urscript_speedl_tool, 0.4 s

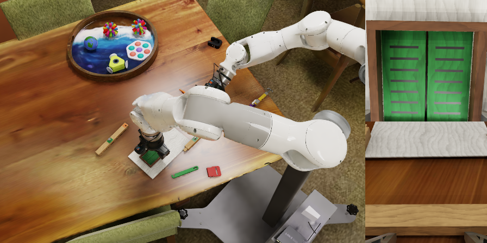R 51 1187 743, -58 53 -62, -73 0 68, 43. L -109 1184 572, 0 100 0, -74 0 67, 64. Camera 1204, 0 86 51, 100 0 0

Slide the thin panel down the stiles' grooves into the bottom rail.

speedl(in_tool([0.000, 0.000, 0.000, 0.00, 0.00, 0.00]), a=5) # right
rq_move(118) # right
speedl(in_tool([-0.055, -0.001, -0.001, 0.00, 0.00, 0.00]), a=5) # left
rq_move(183) # left
